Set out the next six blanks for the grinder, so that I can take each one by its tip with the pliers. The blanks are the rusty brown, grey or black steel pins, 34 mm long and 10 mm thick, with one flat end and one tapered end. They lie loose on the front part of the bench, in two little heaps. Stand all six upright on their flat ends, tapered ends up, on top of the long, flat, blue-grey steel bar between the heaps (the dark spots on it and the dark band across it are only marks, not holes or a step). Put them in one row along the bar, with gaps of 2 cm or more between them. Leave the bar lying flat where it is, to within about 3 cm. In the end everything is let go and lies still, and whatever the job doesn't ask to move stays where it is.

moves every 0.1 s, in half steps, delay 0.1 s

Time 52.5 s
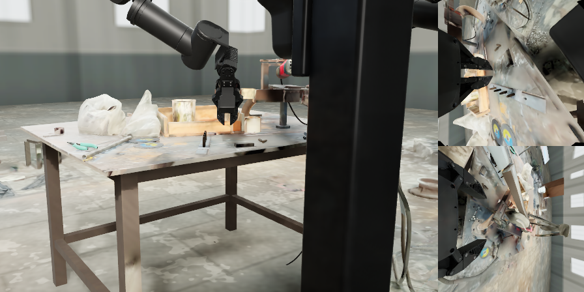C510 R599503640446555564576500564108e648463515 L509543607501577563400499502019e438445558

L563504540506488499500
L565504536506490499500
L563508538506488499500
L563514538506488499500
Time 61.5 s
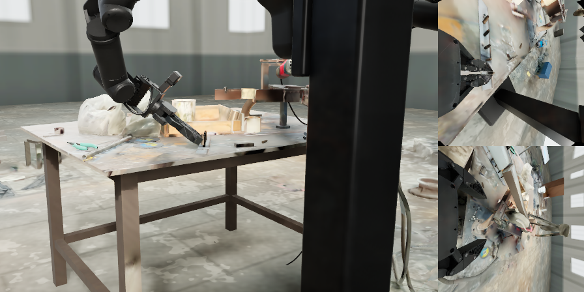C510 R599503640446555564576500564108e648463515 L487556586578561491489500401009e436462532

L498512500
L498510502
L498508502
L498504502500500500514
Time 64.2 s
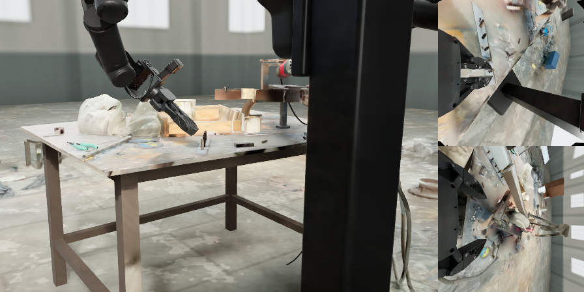C510 R599503640446555564576500564108e648463515 L482547586567571479470500405019e433455533

L502494502508532519500
L501498504510532518500
L503498504512532518500
L500500502512532518500
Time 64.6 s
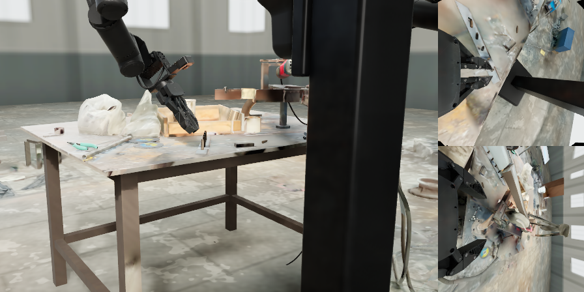C510 R599503640446555564576500564108e648463515 L481547586552580471452500412019e433453536

L502498502512534518500
L502500502514534518500
L503498504515534515500
L507500505515534515500
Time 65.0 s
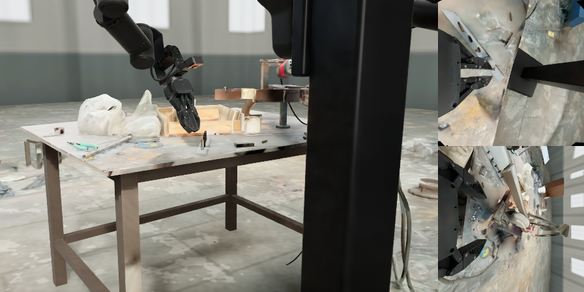C510 R599503640446555564576500564108e648463515 L481547586533589469432500427019e433452539

L512498508517534513500
L525498513519534512500
L535500519519534512500
L550498526519536510500e513496542
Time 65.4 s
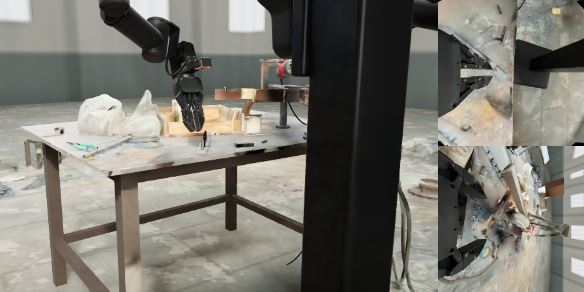C510 R599503640446555564576500564108e648463515 L484547588516595474416500445019e434451542

L558500533520536508500e517498550
L563498538520532506500
L565500536518528507500
L550500526513522505500
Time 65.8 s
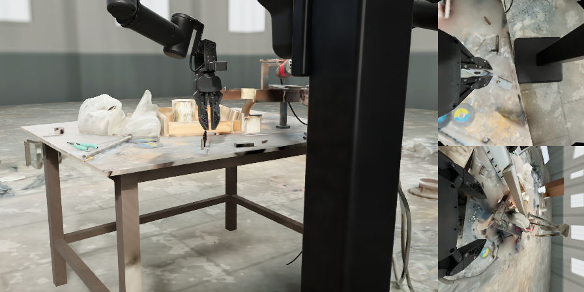C510 R599503640446555564576500564108e648463515 L495547595505599486406500466019e437452551

L550500526513522501500
L556500533515526503500
L553500528513522501500
L552500526515522501500
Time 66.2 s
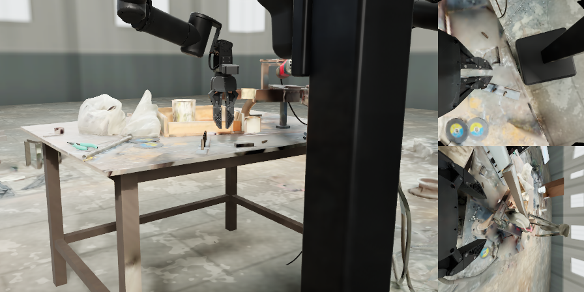C510 R599503640446555564576500564108e648463515 L505547602501600495402500482019e442454559

L556500533517526503500
L554500525515524501500e527496541
L553500528514522499500e527492539
L556500535516526501500
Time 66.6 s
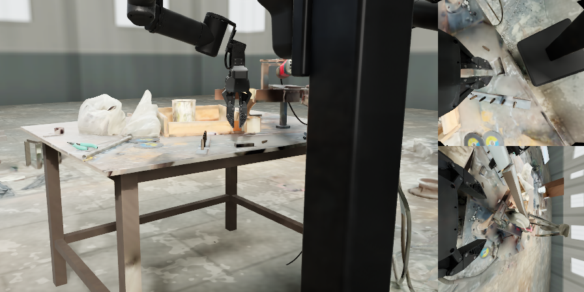C510 R599503640446555564576500564108e648463515 L517547608500600507400500500019e448454567

L549500529514522499500
L549502529514520497500
L556502535516524499500
L548502527512520500500
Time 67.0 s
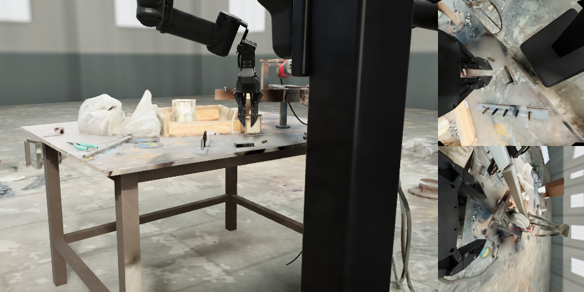C510 R599503640446555564576500564108e648463515 L527547614503598517401500515019e453454573

L542508524512522498500
L540512526515524495500
L535508521512518498500
L525514513510518498500e515496513
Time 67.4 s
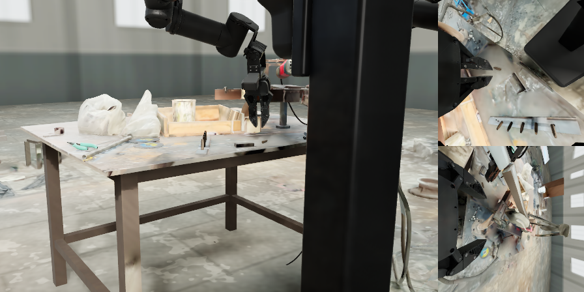C510 R599503640446555564576500564108e648463515 L536548620508596526405500530019e458455577

L525516511511520496500
L515516511510516498500
L514512509507512496500
L509512504505510497500
